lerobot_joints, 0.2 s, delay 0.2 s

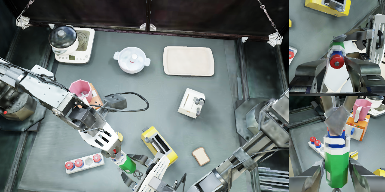R joints 42 24 -1 -65 65 -77, -208 26 175, 44 73 -53, 86 -51 2, 38. L joints -22 -2 10 -5 50 -76, -190 57 229, -26 -46 -85, -49 -70 53, 26. Camera -305 -25 877, 41 1 -91, 7 -100 2
{"right_j1.pos": 42.1, "right_j2.pos": 23.8, "right_j3.pos": -0.6, "right_j4.pos": -64.9, "right_j5.pos": 64.6, "right_j6.pos": -77.4, "right_grip.pos": 63, "left_j1.pos": -22.1, "left_j2.pos": -2.0, "left_j3.pos": 10.1, "left_j4.pos": -5.1, "left_j5.pos": 50.0, "left_j6.pos": -76.4, "left_grip.pos": 44}

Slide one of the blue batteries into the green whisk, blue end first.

{"right_j1.pos": 42.2, "right_j2.pos": 23.8, "right_j3.pos": -0.6, "right_j4.pos": -64.8, "right_j5.pos": 64.6, "right_j6.pos": -77.4, "right_grip.pos": 0, "left_j1.pos": -21.5, "left_j2.pos": -3.6, "left_j3.pos": 8.9, "left_j4.pos": -5.1, "left_j5.pos": 52.5, "left_j6.pos": -76.9, "left_grip.pos": 61}
